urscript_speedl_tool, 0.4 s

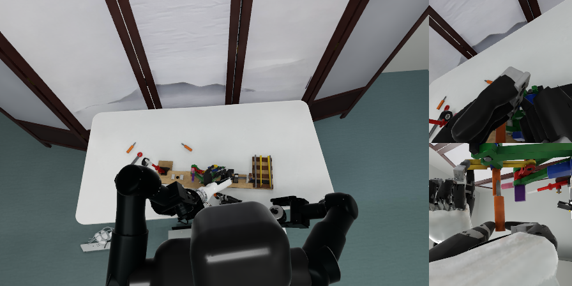R 1 1031 306, -73 -42 53, -50 87 1, 12, tips -18 144 184, -14 176 188, -25 143 149, -46 148 144, -68 151 138. L -1 970 402, -22 43 88, 85 52 -4, 15, tips 45 123 189, 45 179 195, 49 130 149, 69 135 140, 89 138 130. Camera 1143, 0 88 47, 100 0 0

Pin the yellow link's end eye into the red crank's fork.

speedl(in_tool([0.009, 0.061, 0.058, 0.00, 0.03, 0.01]), a=5) # right
rq_move(255) # right
set_thumb([0.000, 0.000, 0.000]) # right
set_index([0.000, 0.000, 0.000]) # right
set_middle([0.000, 0.000, 0.000]) # right
set_ring([0.000, 0.000, 0.000]) # right
set_little([0.000, 0.000, 0.000]) # right
speedl(in_tool([0.000, 0.000, 0.000, 0.00, 0.00, 0.00]), a=5) # left
rq_move(255) # left
set_thumb([0.000, 0.000, 0.000]) # left
set_index([0.000, 0.000, 0.000]) # left
set_middle([0.000, 0.000, 0.000]) # left
set_ring([0.000, 0.000, 0.000]) # left
set_little([0.000, 0.000, 0.000]) # left
